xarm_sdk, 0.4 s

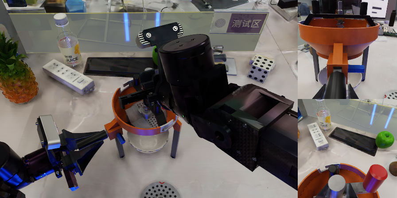R 421 -36 260, 81 35 -47, 38 -92 -2, 17. L 363 86 126, 47 -88 4, -88 -47 -1, 20. Camera 71 -26 604, 65 -1 -76, -1 -100 0
right.set_servo_cartesian([420.6, -35.5, 260.3, -177.9, -62.2, 20.7])
right.set_gripper_position(168)
left.set_servo_cartesian([362.5, 86.4, 126.5, -8.4, -87.9, 126.4])
left.set_gripper_position(197)

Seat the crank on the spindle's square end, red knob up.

right.set_servo_cartesian([420.4, -29.5, 255.3, -180.2, -60.5, 22.4])
right.set_gripper_position(0)
left.set_gripper_position(0)
